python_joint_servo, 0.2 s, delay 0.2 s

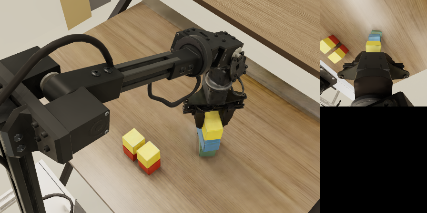R joints -1 11 13 1 68 -54, 321 -12 101, -3 0 -100, 79 -62 -2, 29. Camera 24 -187 592, 42 42 -81, 71 -71 0
arm.servo_j([-0.010, 0.184, 0.218, 0.019, 1.194, -0.949])
arm.gripper.move(0.029)

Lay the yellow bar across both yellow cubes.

arm.servo_j([-0.010, 0.160, 0.225, 0.021, 1.187, -0.950])
arm.gripper.move(0.010)
